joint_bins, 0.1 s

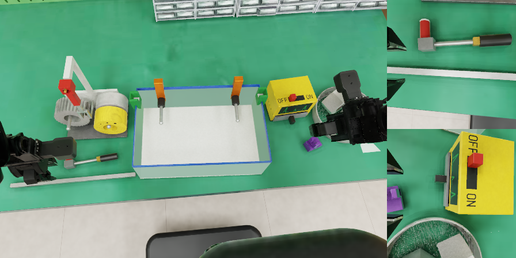R joints -15 -37 2 -97 -58 89 -16, 460 -360 98, 34 8 -94, 11 -99 -5, 54. L joints -98 63 -142 -88 24 15 -42, 417 447 77, 3 -2 -100, -100 -4 -3, 36. Camera 151 58 862, 41 -4 -91, -10 -99 0

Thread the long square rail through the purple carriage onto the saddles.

126 129 126 135 112 128 111 131 129 128 127 132 125 121 127 85
